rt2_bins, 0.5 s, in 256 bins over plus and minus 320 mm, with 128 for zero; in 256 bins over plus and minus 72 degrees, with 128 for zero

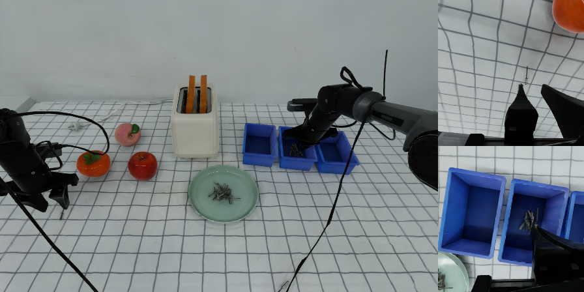R 531 -224 51, 34 2 -94, 6 -100 0, 2. L 331 401 47, -3 -1 -100, 18 -98 1, 38. Camera 18 37 513, 74 -2 -67, -2 -100 2

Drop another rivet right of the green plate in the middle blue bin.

0 128 128 128 129 128 128 204 130 129 127 128 128 129 199
